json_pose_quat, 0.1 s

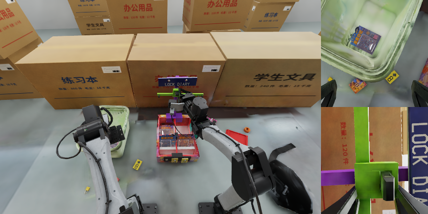R 492 -36 322, 94 34 1, 0 -4 100, 48. L 247 313 273, 42 17 -89, 38 -92 0, 95. Camera -71 69 822, 68 1 -73, -1 -100 -2
{"right": {"position": [0.492, -0.036, 0.322], "rotation": [0.398, 0.412, 0.568, 0.591], "gripper": 0.048}, "left": {"position": [0.247, 0.313, 0.273], "rotation": [0.045, -0.954, -0.191, -0.227], "gripper": 0.095}}

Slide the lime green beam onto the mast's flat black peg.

{"right": {"position": [0.499, -0.036, 0.321], "rotation": [0.398, 0.413, 0.568, 0.590], "gripper": 0.037}, "left": {"rotation": [0.045, -0.954, -0.191, -0.228], "gripper": 0.096}}
